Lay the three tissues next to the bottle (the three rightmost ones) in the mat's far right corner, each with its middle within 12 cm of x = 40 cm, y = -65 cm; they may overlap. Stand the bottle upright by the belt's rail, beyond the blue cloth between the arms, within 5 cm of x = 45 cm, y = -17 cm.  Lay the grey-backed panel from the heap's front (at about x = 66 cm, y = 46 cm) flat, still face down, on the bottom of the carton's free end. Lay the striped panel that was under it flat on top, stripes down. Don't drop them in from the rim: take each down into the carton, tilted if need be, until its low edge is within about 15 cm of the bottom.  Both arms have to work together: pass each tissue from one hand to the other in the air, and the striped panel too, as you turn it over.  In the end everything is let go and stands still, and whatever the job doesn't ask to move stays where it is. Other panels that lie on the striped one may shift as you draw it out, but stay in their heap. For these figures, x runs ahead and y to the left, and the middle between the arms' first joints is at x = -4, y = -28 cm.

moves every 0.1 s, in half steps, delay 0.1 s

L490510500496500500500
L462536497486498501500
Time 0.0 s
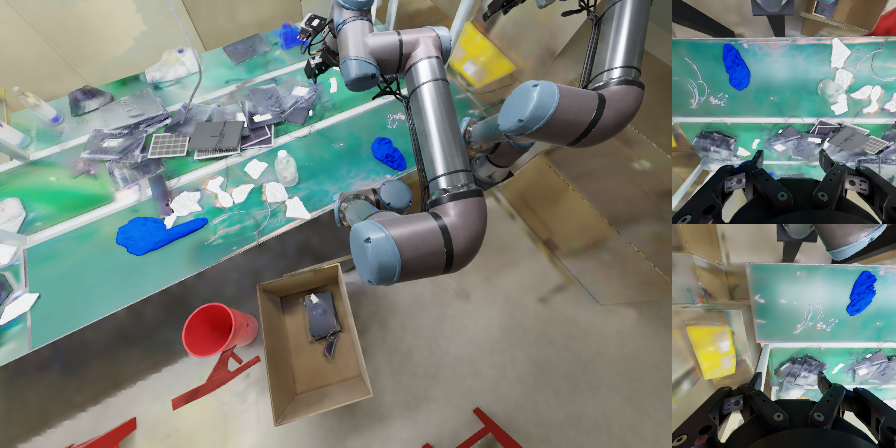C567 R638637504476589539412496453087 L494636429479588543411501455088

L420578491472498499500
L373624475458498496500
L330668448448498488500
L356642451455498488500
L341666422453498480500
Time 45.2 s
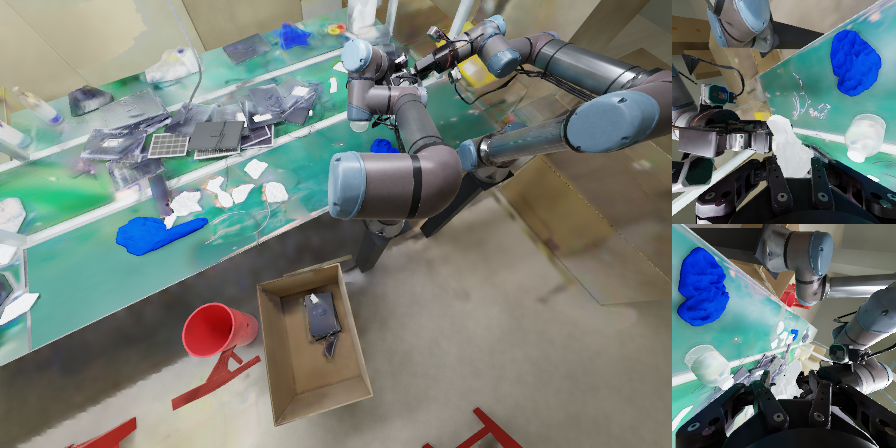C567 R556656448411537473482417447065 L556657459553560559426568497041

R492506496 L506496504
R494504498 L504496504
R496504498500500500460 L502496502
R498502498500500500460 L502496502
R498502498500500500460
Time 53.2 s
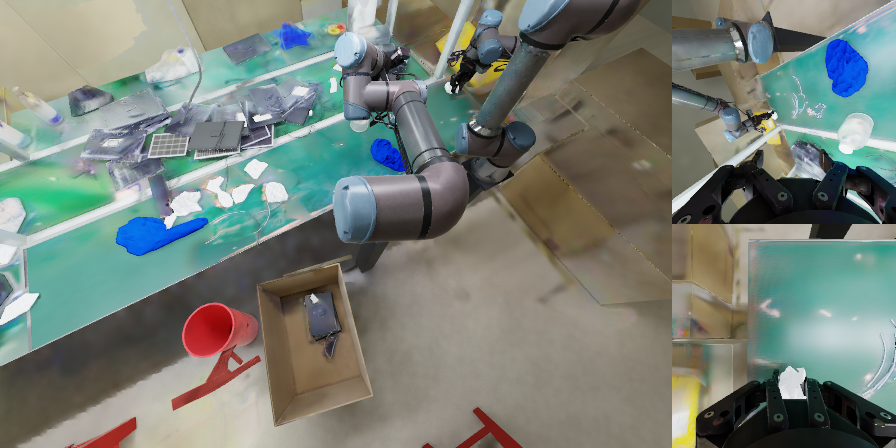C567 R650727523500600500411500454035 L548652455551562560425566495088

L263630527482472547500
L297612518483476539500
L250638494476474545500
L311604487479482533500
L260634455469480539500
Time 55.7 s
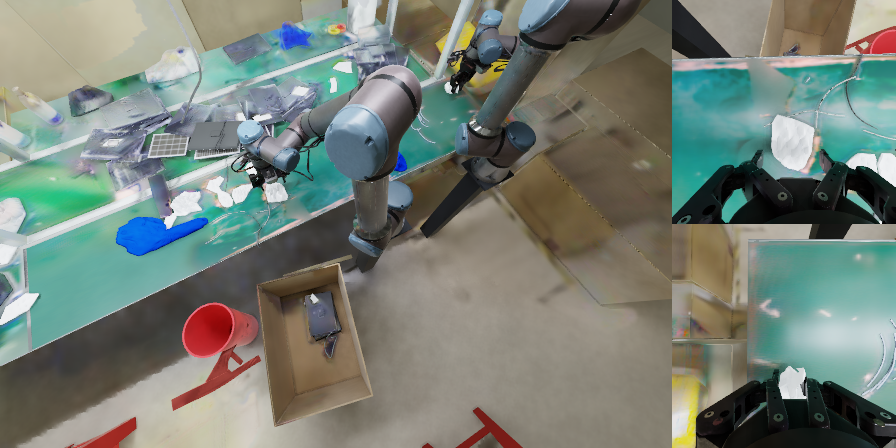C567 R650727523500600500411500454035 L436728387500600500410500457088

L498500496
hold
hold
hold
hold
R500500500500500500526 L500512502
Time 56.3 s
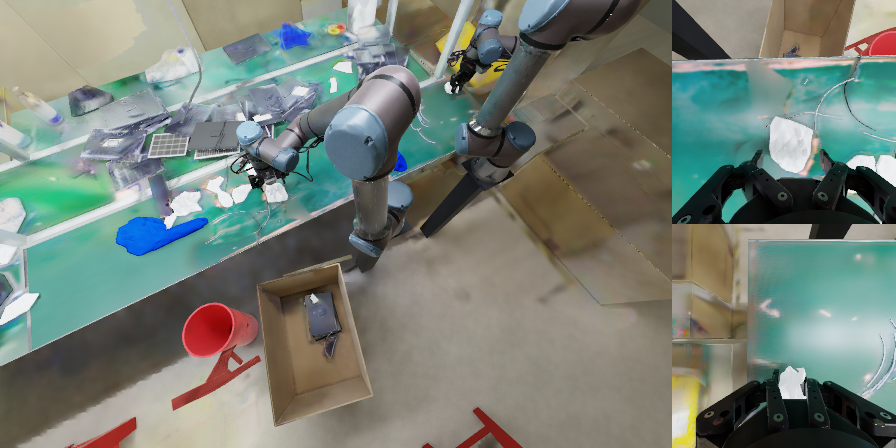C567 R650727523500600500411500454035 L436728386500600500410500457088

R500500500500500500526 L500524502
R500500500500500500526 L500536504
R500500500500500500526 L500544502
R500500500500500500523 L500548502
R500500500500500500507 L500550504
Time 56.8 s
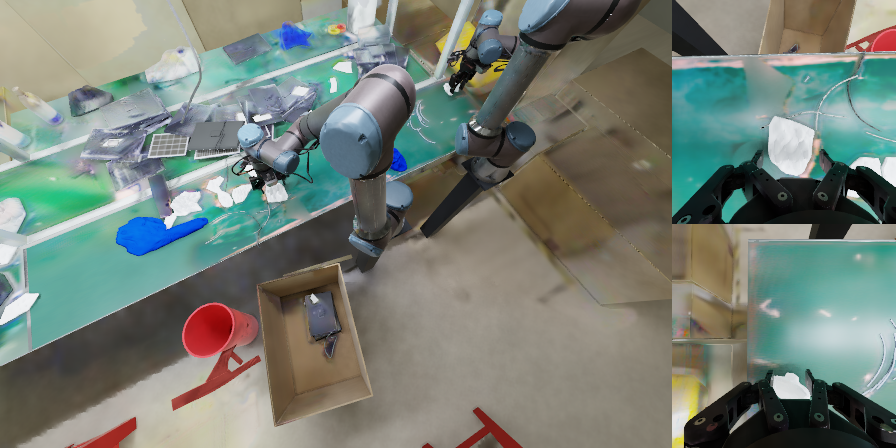C567 R650727523500600500411500454057 L436731387500600500410500457088

L500546502
L502544502
L502540502
L502528502
L502516502
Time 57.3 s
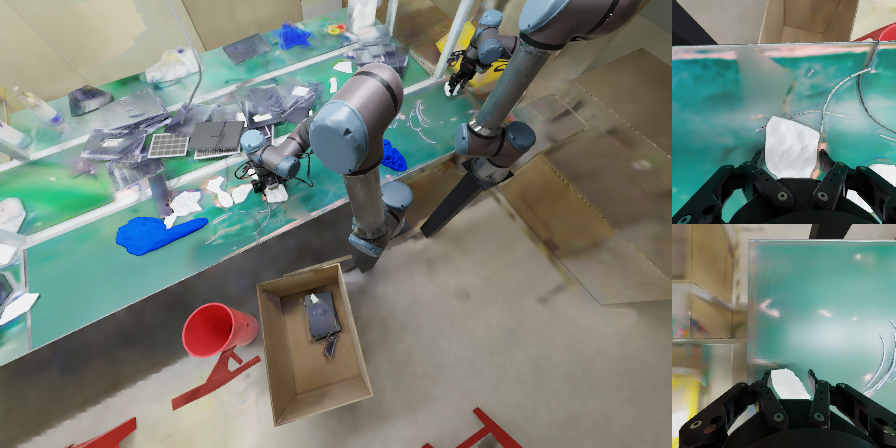C567 R650727523500600500411500454061 L436738387500600500410500457088

R500496500 L502506502500498500492
R500492500 L502498500500498500492
R500480500 L502492500500498500481
R500468500 L502490500500500500481
R500464502500500500527 L502488500500500500474
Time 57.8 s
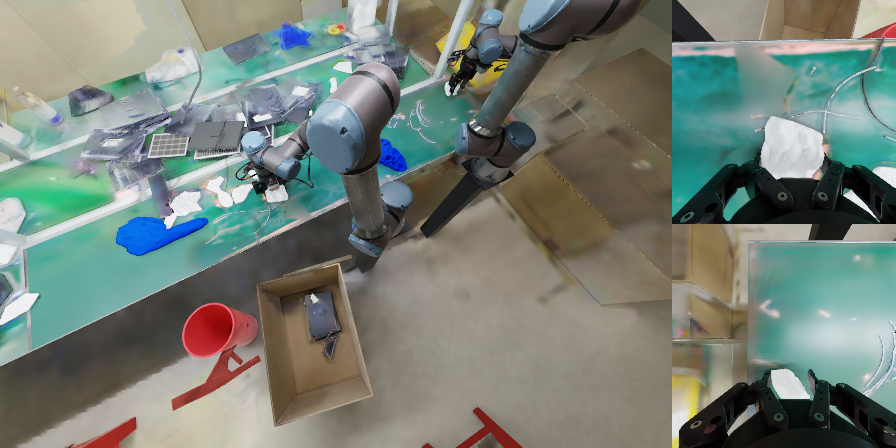C567 R650726523500600500411500454061 L436739387500600500410500456080

R500462502500500500527 L500488500500500500476
R500470502500500500527 L500488502500500500460
R500480502500500500527 L500490502500500500464
R500488500500500500519 L500492502500500500460
R500494500 L500494502500500500460
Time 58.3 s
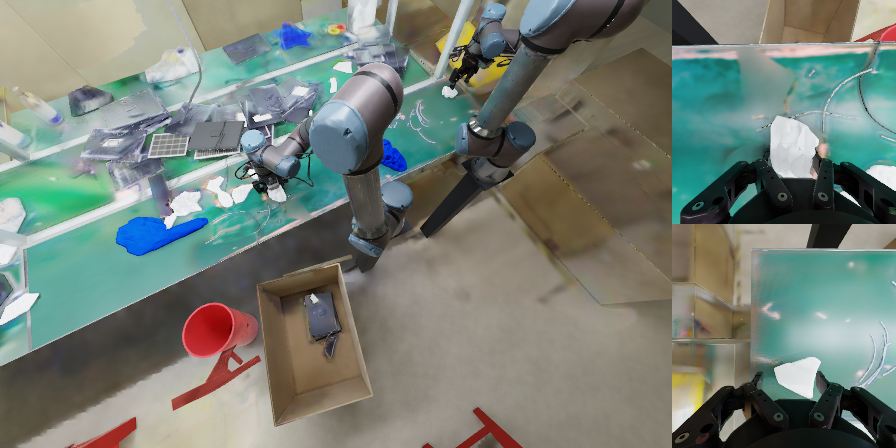C567 R650722523500600500411500454087 L436737387500600500410500456049

R500496500 L500496502500500500460
L500498502500500500461
L500496500500500500465
L500496500500500500469
R500490500 L500484500500500500469
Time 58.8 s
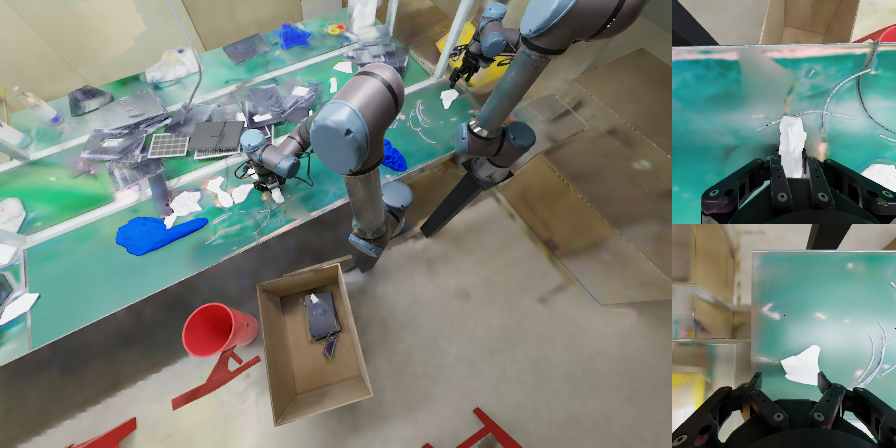C567 R650722523500600500411500454087 L436737387500600500410500456032

R500482500 L500474500500500500469
R500474500 L500462500
R500468500 L500456500
R500464500 L500452500
R500462500 L500450500
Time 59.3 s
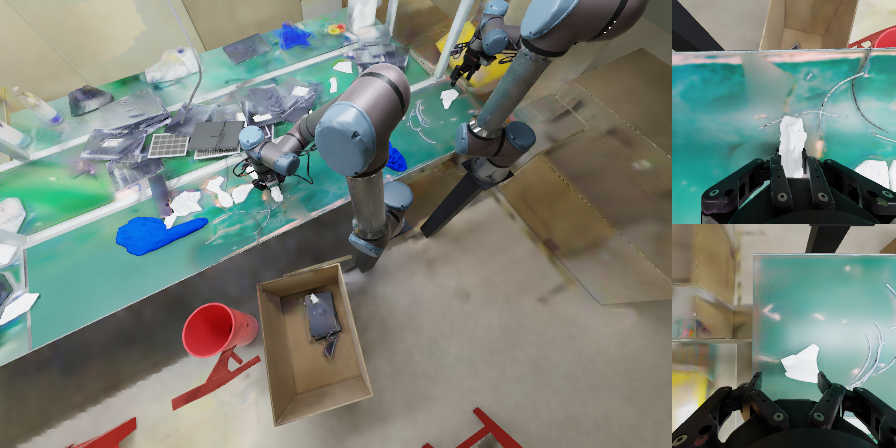C567 R650719523500600500411500454087 L436733387500600500410500456032

R500462500 L500450500
R500464500 L500454500
R500474500 L500466500
R500484500 L500478500
R500492500 L500488500
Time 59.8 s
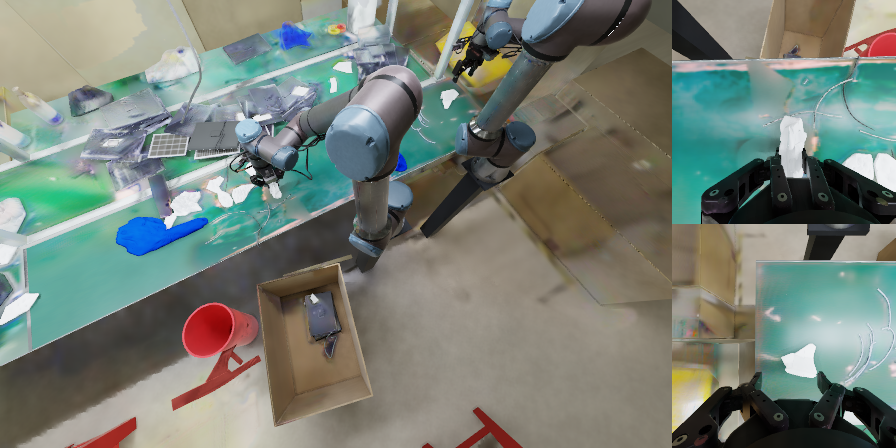C567 R650713523500600500411500454087 L436726387500600500410500456032

L500494500
hold
hold
hold
hold
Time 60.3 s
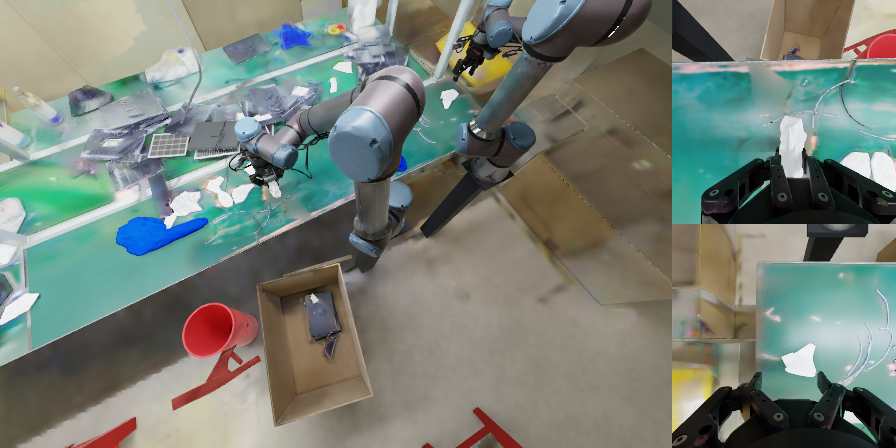C567 R650712523500600500411500454087 L436725387500600500410500456032

hold
L507496520504500502490
L527476571514500503490
L562446646530498503490
L615406726548498500490
L604416698542500498490
L661384742556502492490
L631410679542502492490
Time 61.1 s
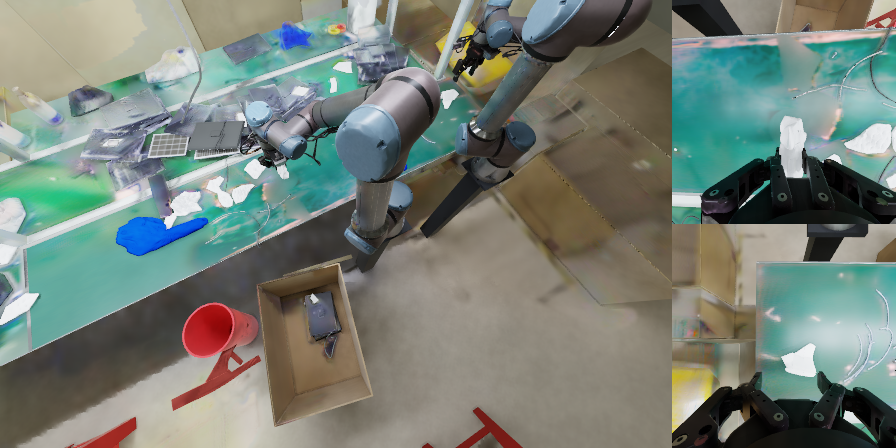C567 R650712523500600500411500454087 L447715412499598518410507456032

L696374715553506482490
L658402660541506484490
L731364685553510472490
L685394635541510476490
L758358644549516464490
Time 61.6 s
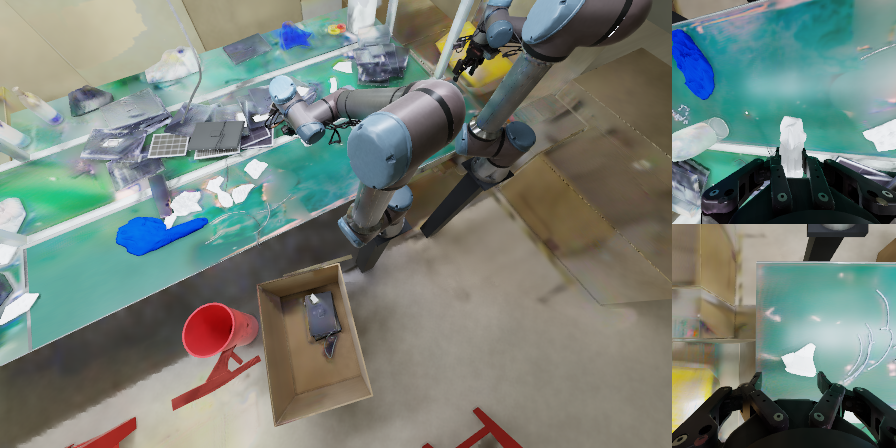C567 R650712523500600500411500454087 L474698441508590542410525463032

L704390602537514471490
L766362596540522458490
L705394562529518467490
L750372546530524455490
L689404527523520465490
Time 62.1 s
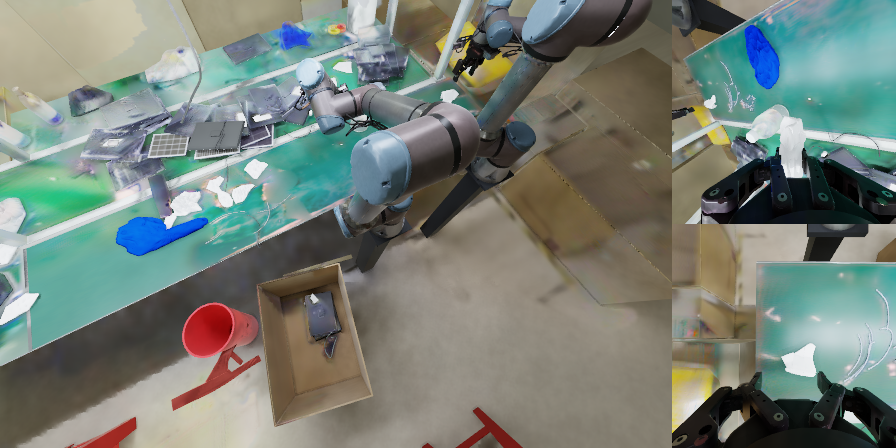C567 R650712523500600500411500454087 L508680456527577557414547478032

L715390510522526459490
L708394492518526459490
L680408485515524463490
L631434483511518474490
L582460487505512484490
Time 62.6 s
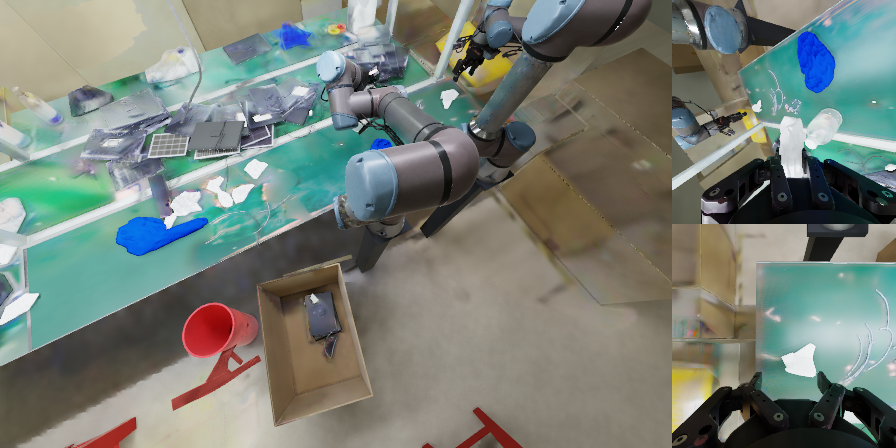C567 R650713523500600500411500454087 L538664457549563560424564494032

L544480490504506492490
L522490495
L510496496
L506498498
hold
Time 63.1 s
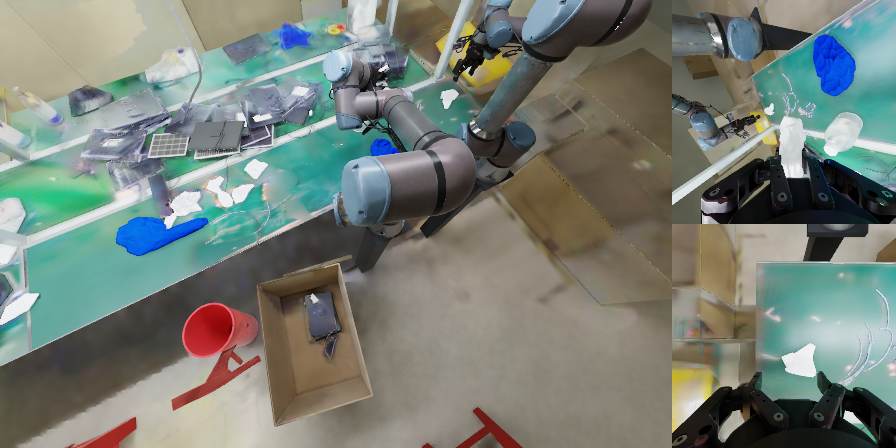C567 R650713523500600500411500454087 L543662456553561560426567497032

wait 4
R490498498500500504500
R462494491502498510500
R419488481505496520500
R367476467507494534500
R316462447508492546500
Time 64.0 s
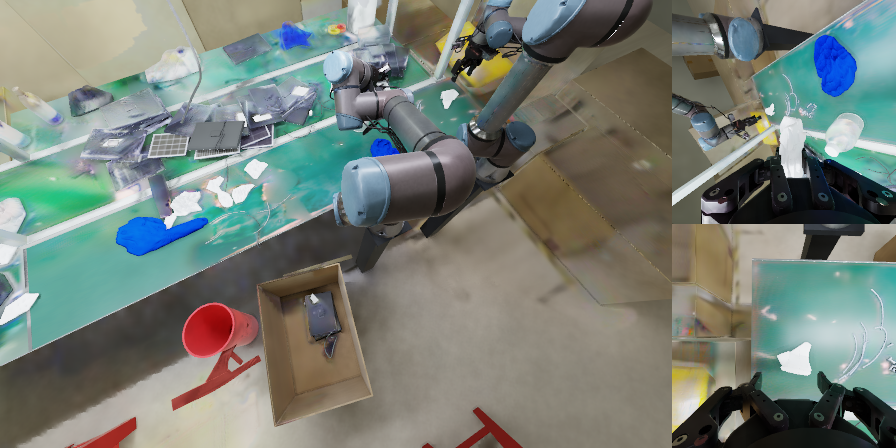C567 R646712522496600500412497453087 L543662455553561560426567497032

R271446425508490560500
R311454435506490550500
R289438414504488556500
R272422389500486564500
R314434405500488552500
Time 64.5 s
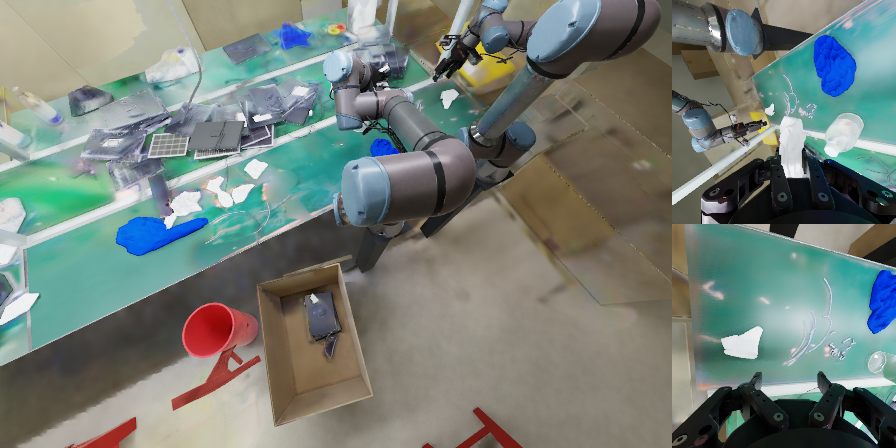C567 R614705511468595503419474448087 L543662455553561560426567497032

R293414376496486562500
R284394350493482568500
R329410374494486556500
R320392347490482562500
R325378327487480567500
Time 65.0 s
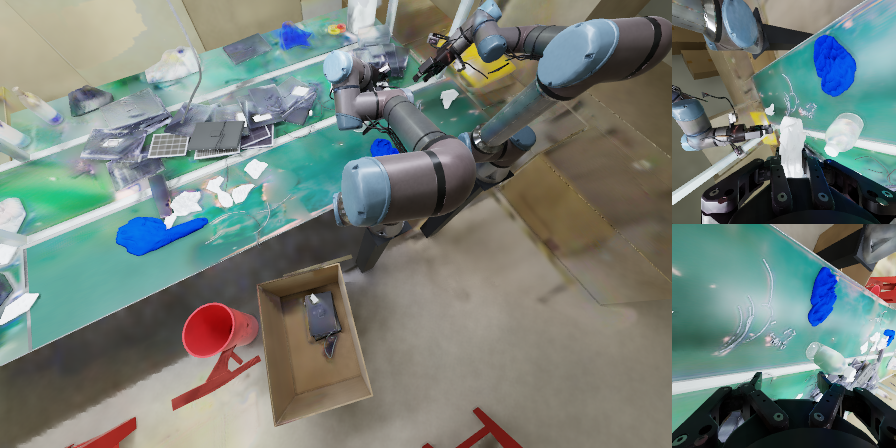C567 R583692493439580497435449443087 L543662456553561560426567497032

R364400357488484552500
R370386339484482557500
R383380330482480557500
R391372322480478559500
R407376325480478555500
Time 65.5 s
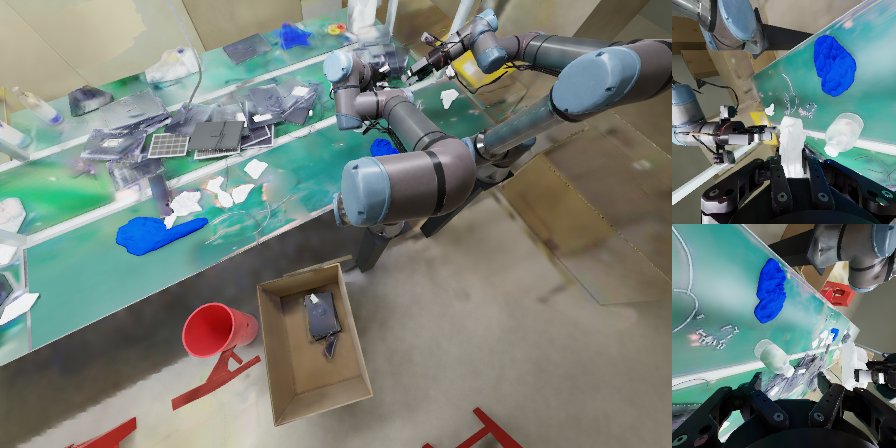C567 R562675468419557485460428443087 L543662456553561560426567497032

R430390347482480547500
R453416384485484535500
R471444423489490522500
R484468455495494514500
R493482476496496508500
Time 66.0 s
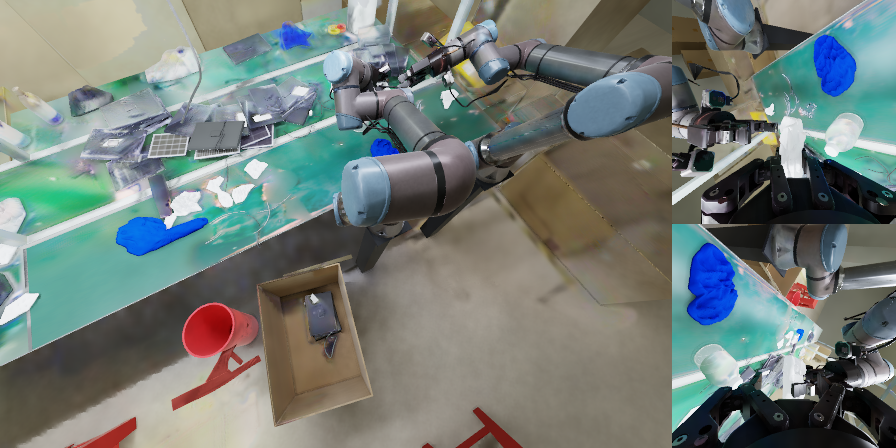C567 R554661450411538474480418447087 L543662456553561560426567497032

R496490488
R498494494
R500498496
hold
hold
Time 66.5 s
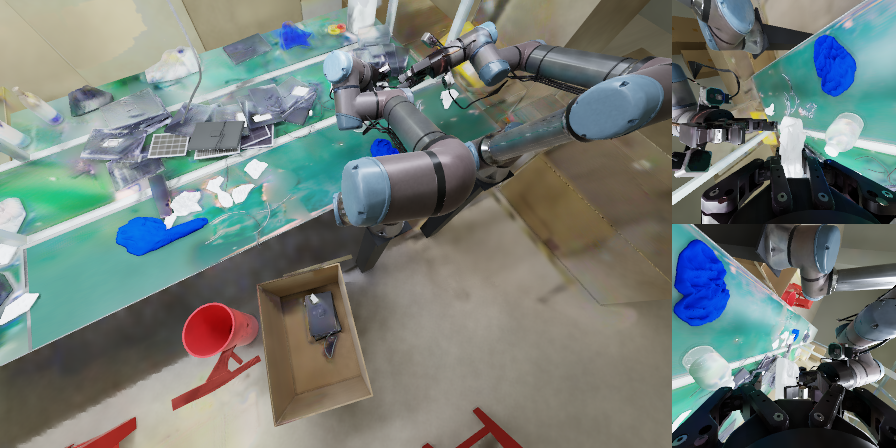C567 R553660448411536473482417447087 L543662456553561560426567497032

hold
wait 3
R498500502 L508496502
L516494505
R498500502 L522490507
R496502500 L524488507
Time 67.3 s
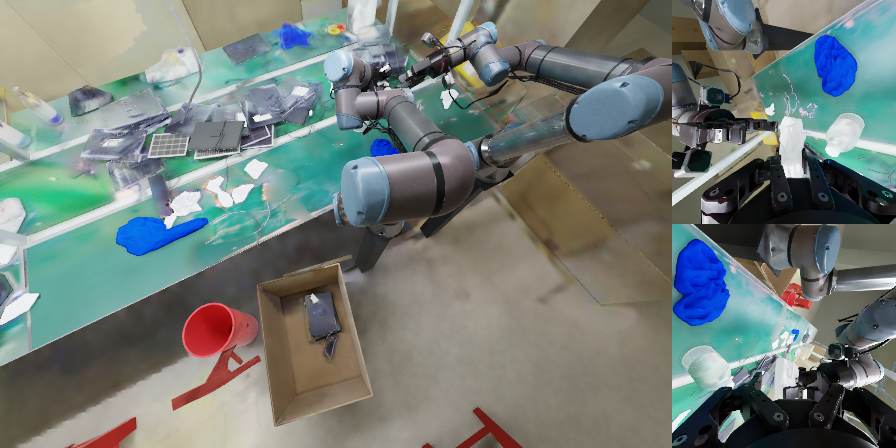C567 R553660448411536473482417447087 L544661456553561560426567497031

L524488507
R496502498 L524488507
L522488507
L520490507
L518490507
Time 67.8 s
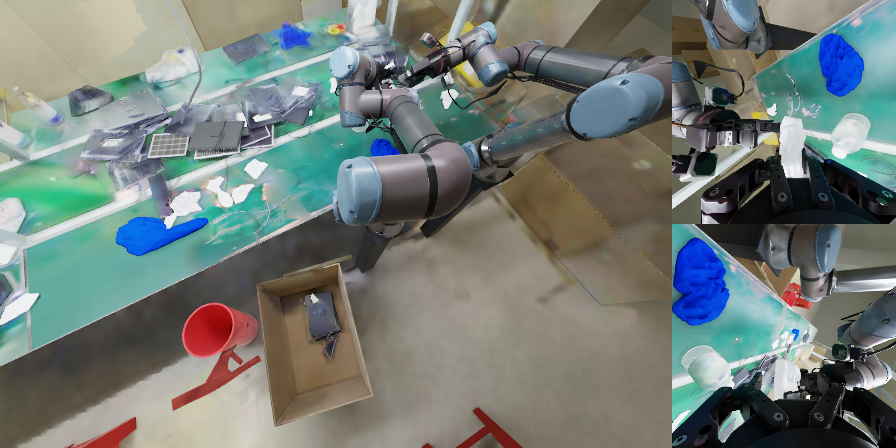C567 R553660448411536473482417447087 L548660457553561560426567497031

L516490505
L516492505
R500500498 L514492505
R498500500 L512494504
L510494504
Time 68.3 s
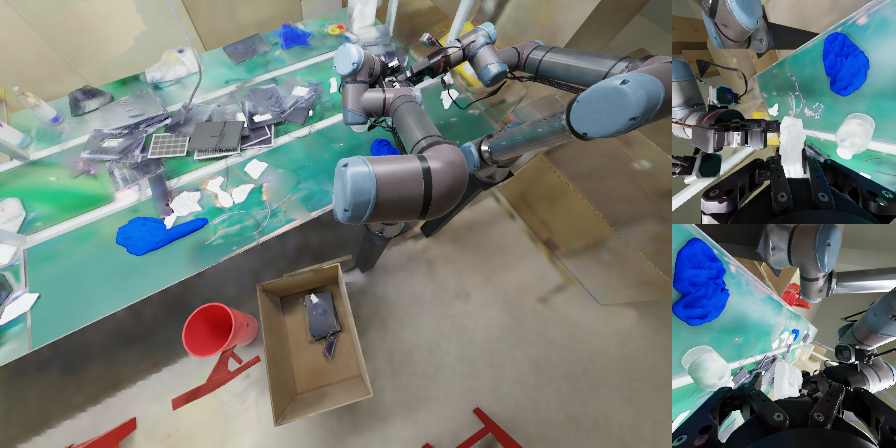C567 R552661448411536473482417447087 L550659457553561560426567497031

L510494504
R498500500 L508494504
L508494504
L508496504
L508496504
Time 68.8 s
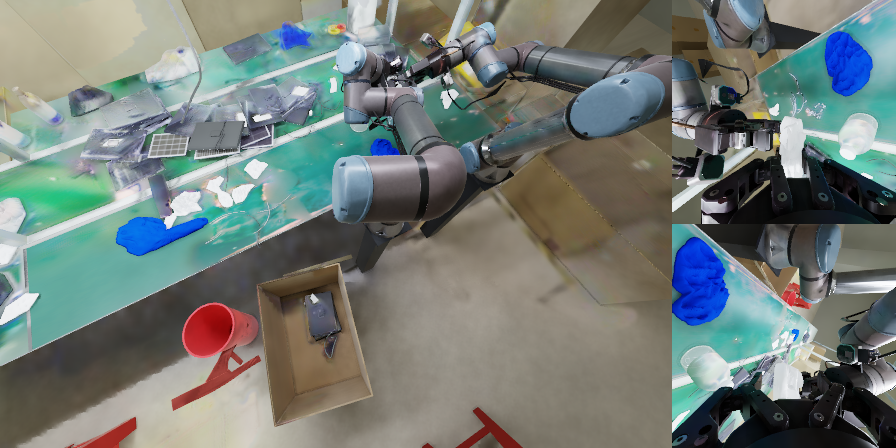C567 R552661448411536473482417447087 L552658458553561560426567497031

L506496502
L506496502
R500502500 L506496502
L506494504
L506494504
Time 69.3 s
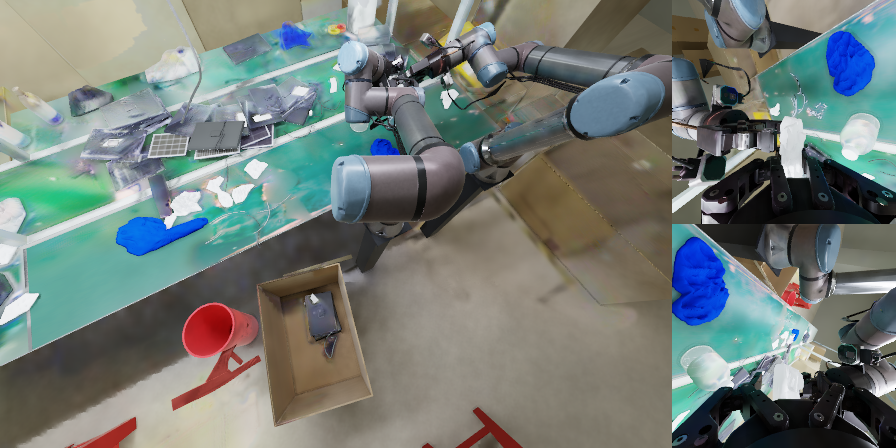C567 R552661448411536473482417447087 L553657458553561560426567497031

R500500500500500500460 L506496502
R500500500500500500460 L504496502
R500500500500500500460
hold
R500500500500500500460
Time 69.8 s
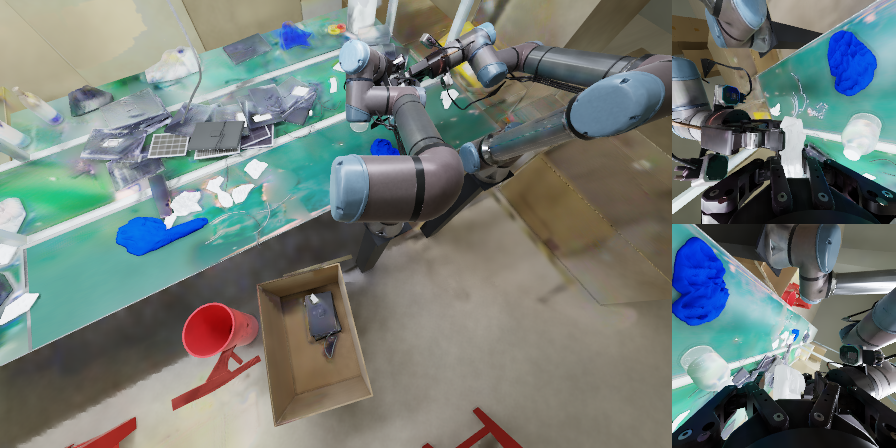C567 R552661448411536473482417447071 L554657458553561560426567497031

R500500500500500500460
R500500500500500500460
R500500500500500500460
R500500500500500500460
R500498500500500500467
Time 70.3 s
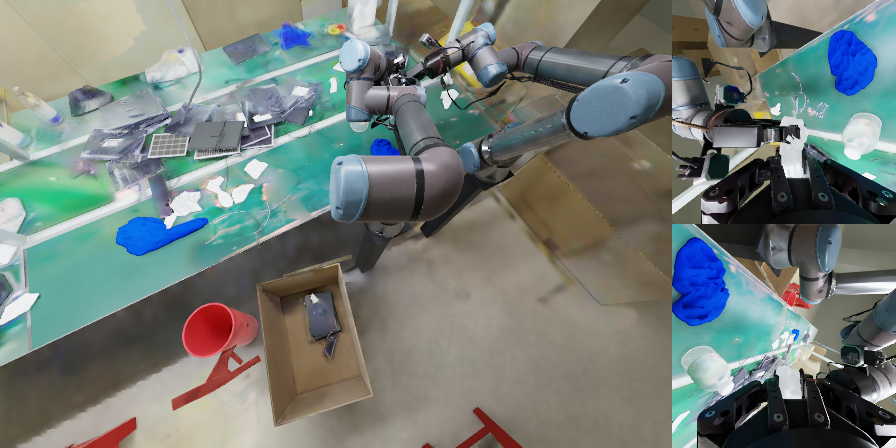C567 R552661448411537473482417447031 L554656459553560560426567497031

R500498500500500500470
R500498500500500500470
R500498500500500500470
hold
hold
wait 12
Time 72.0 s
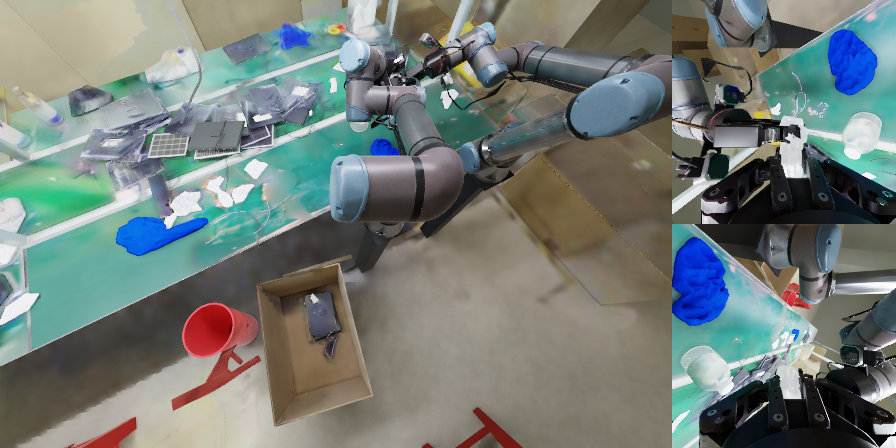C567 R552661448411537473482417447029 L554656459553560560426567497032

hold
hold
hold
hold
hold
hold
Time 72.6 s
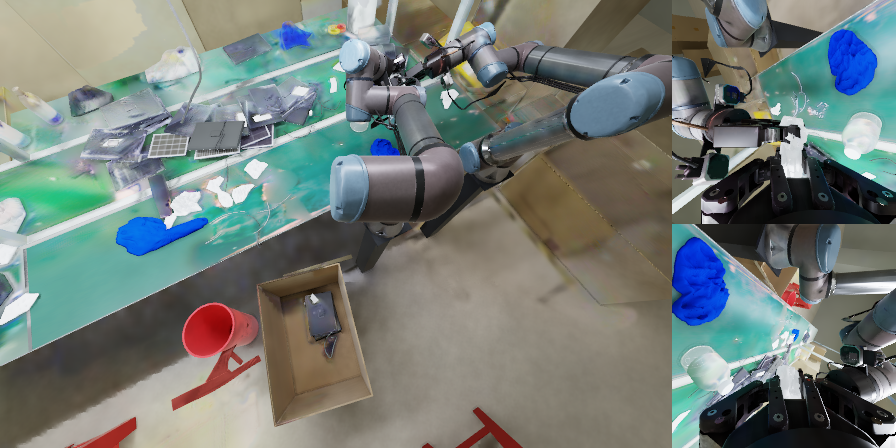C567 R552661448411537473482417447029 L554656459553560560426567497032

hold
hold
hold
hold
hold
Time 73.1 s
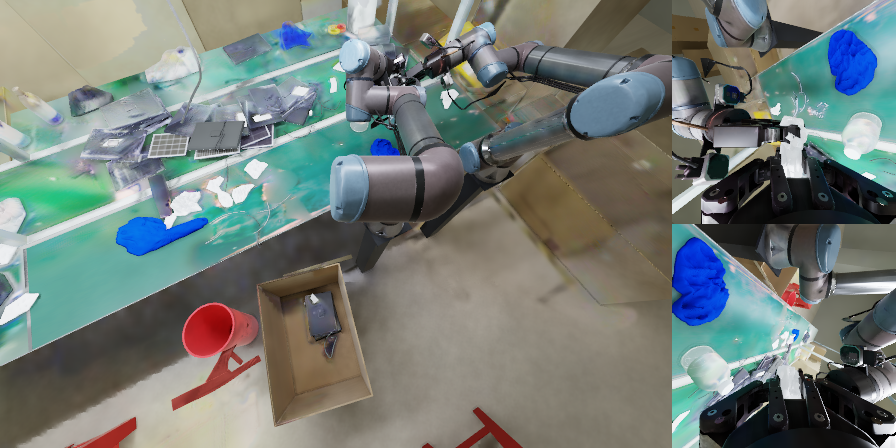C567 R552661448411537473482417447029 L554656459553560560426567497032

hold
hold
hold
hold
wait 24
L500502498498500500524
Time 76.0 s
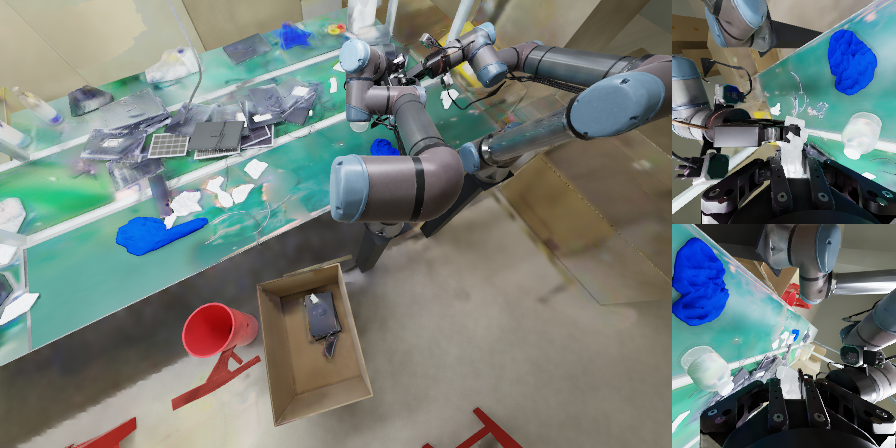C567 R552661448411537473482417447028 L554656459552560560426567497032

L500502498498500500524
L500502498498500500524
L500502500500500500524
R506494504 L494494492500500500540
R512486506 L487486486500500500538
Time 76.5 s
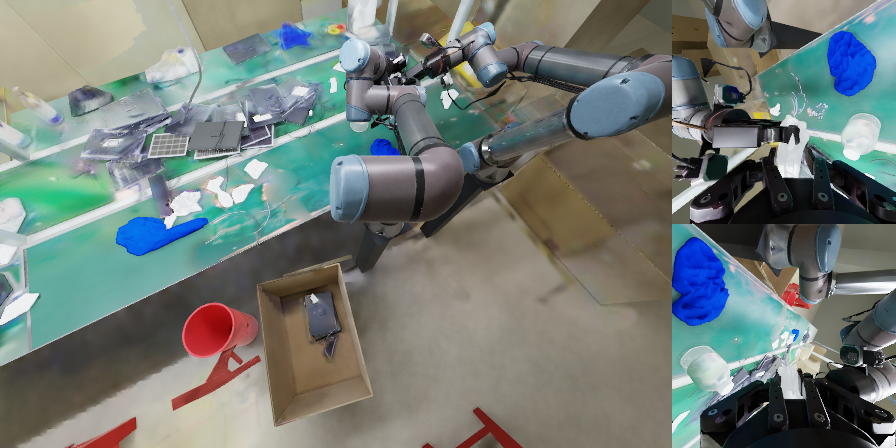C567 R552661448411536473482417447027 L554657458552561559426567497053

R518480509 L481478479500502500532
R522474511 L477472475500502500532
R525472513 L475470473500502500522
R527472513 L475468471502500500507
R525474513 L477470473
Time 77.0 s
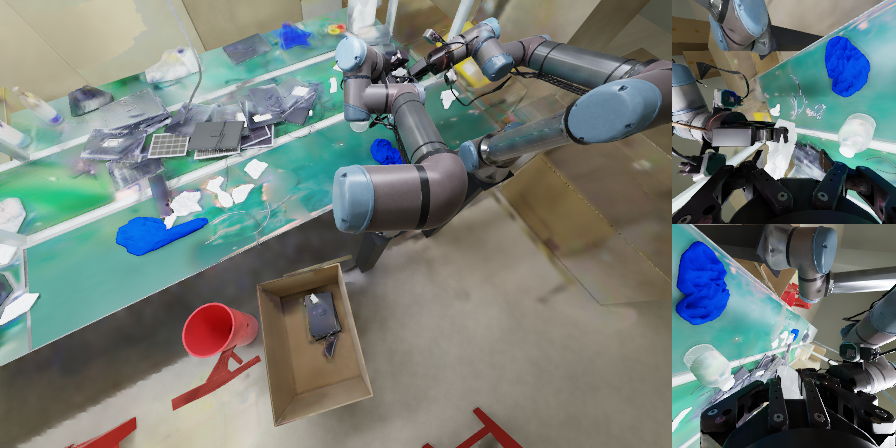C567 R555657450411537473482417447027 L550654455553561559426567497088

R518480509 L483476481
R512486506 L489484486
R508492502 L494490492
R504496502 L498494496
L498496498
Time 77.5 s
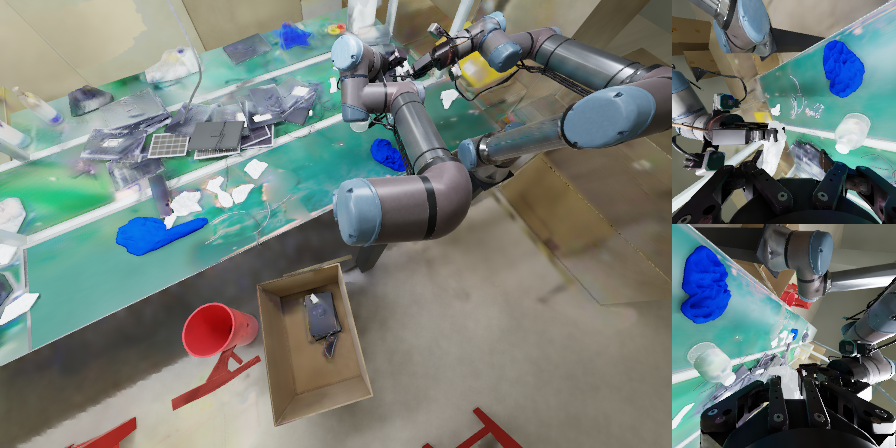C567 R557655451411537473482417447027 L548651453553561560426567497088

hold
hold
hold
hold
R500508504500502498490
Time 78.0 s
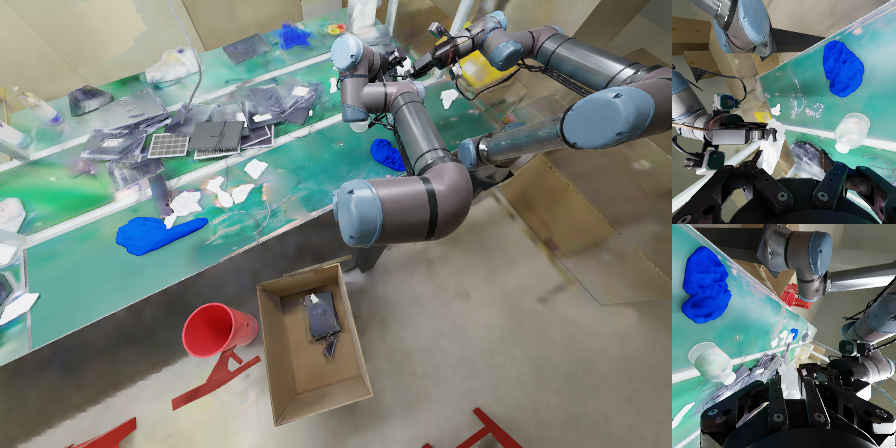C567 R557654451411537473482417447027 L548651453553561560426567497088

R507528520502502490490
R518558543505504480490
R533592573507506468490
R552626606510508454490
R575656637512512442490
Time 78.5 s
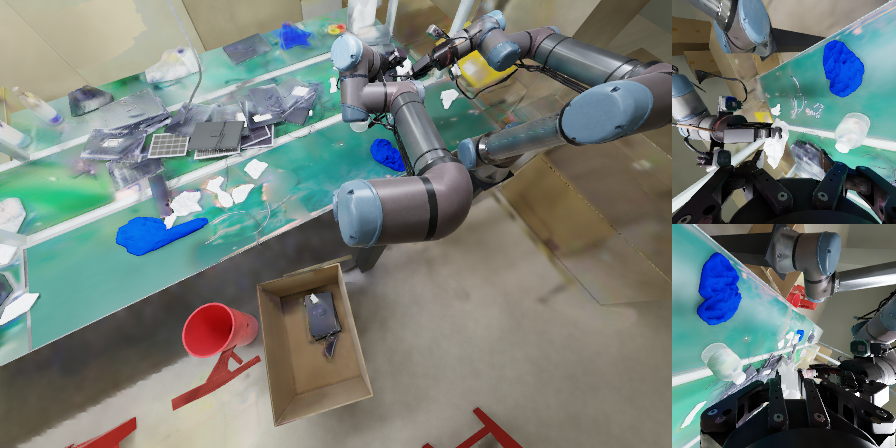C567 R559661455414544475475420446027 L548651453553561560426567497088

R602680662513514431490
R587644631512512446490
R610656644512512440490
R632666653511514434490
R611632624510512446490
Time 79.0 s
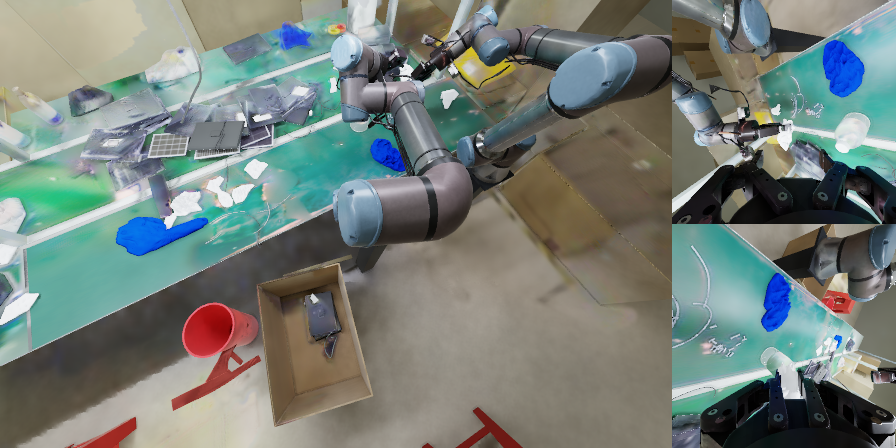C567 R572684476430569483449435443027 L548651453553561560426567497088

R639646637510514438490
R664650646511516432490
R635620617508514446490
R659626624508514440490
R673624623508516438490
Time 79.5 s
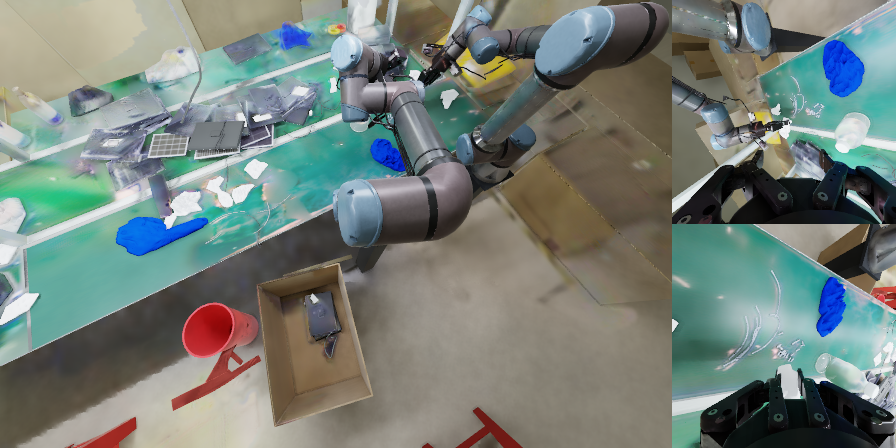C567 R593706497455589492428458445027 L548651453553561560426567497088

R691624625507516434490
R654596596506514446490
R652586588506514448490
R639572575504512454490
R627562565504512458490
